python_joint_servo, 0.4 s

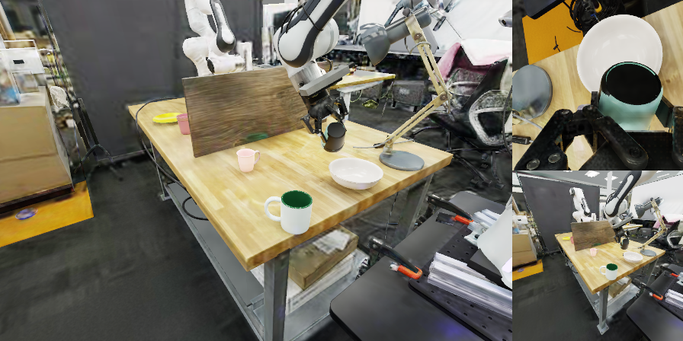R joints -6 29 5 -108 -16 107 29, 490 -66 137, -50 -21 -84, 28 88 -38, 65. Camera 15 567 439, 71 -50 -49, -59 -81 -2
arm.servo_j([-0.108, 0.515, 0.091, -1.886, -0.273, 1.864, 0.500])
arm.gripper.move(0.065)

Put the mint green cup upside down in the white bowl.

arm.servo_j([-0.176, 0.583, 0.116, -1.845, -0.213, 1.691, 0.257])
arm.gripper.move(0.025)
